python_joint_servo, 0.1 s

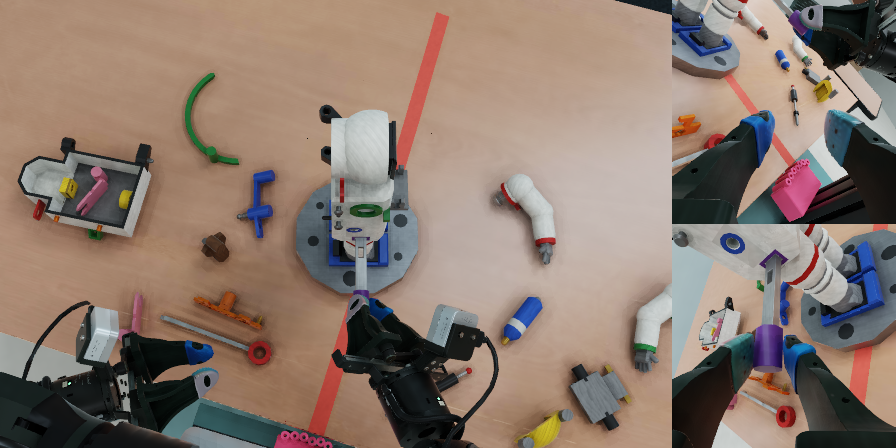R joints -23 21 -26 100 55 8 -4, 223 -22 142, 73 59 -33, 20 -66 -73, 17. L joints 10 -56 69 72 -40 -35 -63, 118 125 126, 56 -83 -9, -62 -48 62, 31. Camera 60 -38 912, 30 9 -95, 28 -96 0
right.servo_j([-0.404, 0.374, -0.462, 1.741, 0.952, 0.138, -0.066])
right.gripper.move(0.017)
left.servo_j([0.170, -0.983, 1.206, 1.260, -0.697, -0.609, -1.104])
left.gripper.move(0.031)

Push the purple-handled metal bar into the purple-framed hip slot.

right.servo_j([-0.381, 0.364, -0.465, 1.732, 0.957, 0.131, -0.083])
right.gripper.move(0.013)
left.gripper.move(0.030)
